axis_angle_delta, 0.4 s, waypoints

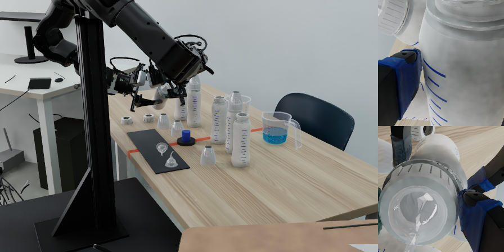R 231 53 167, -13 81 -57, 0 58 82, 38. L 239 108 137, 90 -31 -30, -42 -45 -79, 47. Camera -270 -1127 508, 42 84 -34, 90 -45 0

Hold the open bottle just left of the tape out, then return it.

right position: 0.1 0.3 -0.2; rotation: 0.17 0.79 -0.59 45.8; gripper: 2.1
left position: -0.1 -0.3 0.0; rotation: -0.52 -0.31 -0.80 1.6; gripper: 2.8
